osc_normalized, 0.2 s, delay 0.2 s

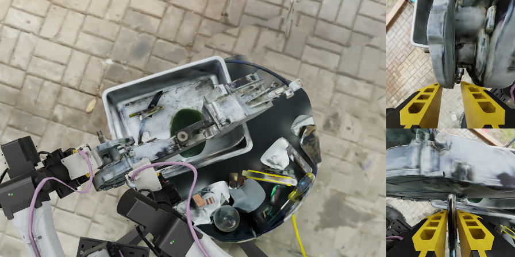R 237 153 222, 49 32 -81, 58 -81 3, 16. L 250 329 233, 34 -25 -90, -78 -61 -12, 31. Camera 241 48 1193, 14 2 -99, 15 -99 0

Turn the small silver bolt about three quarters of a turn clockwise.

[0.001, -0.004, 0.000, -0.001, 0.002, 0.011, 1.00, -0.031, -0.033, 0.007, -0.054, 0.051, 0.003, 0.06]
